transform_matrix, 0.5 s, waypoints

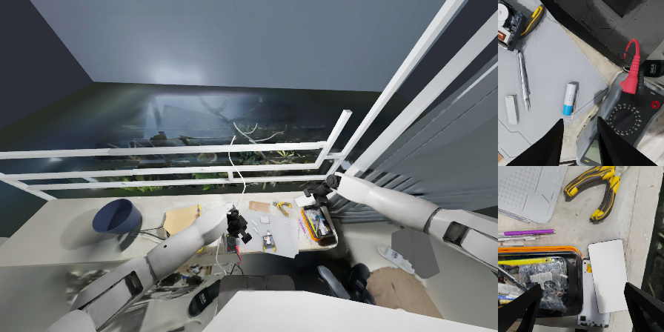R 536 -319 129, -5 29 -96, 99 15 0, 84. L 360 104 82, -22 -20 -96, -64 77 -1, 35. Base. Camera 161 61 918, 63 0 -77, 0 -100 1
right matrix: -0.145 0.988 -0.047 0.536 0.945 0.153 0.289 -0.319 0.293 -0.003 -0.956 0.129; gripper: 0.084
left matrix: -0.741 -0.636 -0.216 0.360 -0.606 0.771 -0.196 0.104 0.291 -0.014 -0.957 0.082; gripper: 0.035
base: 0.000 0.000 0.000

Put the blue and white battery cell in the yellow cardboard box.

right matrix: -0.145 0.988 -0.051 0.536 0.947 0.154 0.284 -0.319 0.288 -0.007 -0.958 0.129; gripper: 0.085
left matrix: -0.791 -0.571 -0.220 0.362 -0.548 0.821 -0.160 0.085 0.272 -0.006 -0.962 0.074; gripper: 0.031
base: 0.000 0.000 -0.001
